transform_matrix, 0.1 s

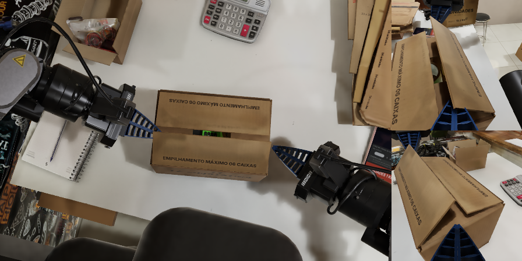R 317 -124 171, 32 85 -41, 94 -35 0, 0. L 288 114 189, -9 -91 -41, -99 10 0, 0. Camera 135 -1 1122, 19 5 -98, 24 -97 0
right matrix: 0.143 0.935 0.325 0.317 0.384 -0.355 0.853 -0.124 0.912 0.003 -0.409 0.171; gripper: 0.000
left matrix: -0.044 -0.995 -0.091 0.288 -0.405 0.101 -0.909 0.114 0.913 -0.003 -0.407 0.189; gripper: 0.000

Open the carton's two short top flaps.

right matrix: 0.139 0.935 0.327 0.324 0.381 -0.355 0.853 -0.112 0.914 0.006 -0.406 0.162
left matrix: -0.046 -0.995 -0.093 0.253 -0.404 0.104 -0.909 0.110 0.913 -0.004 -0.407 0.208
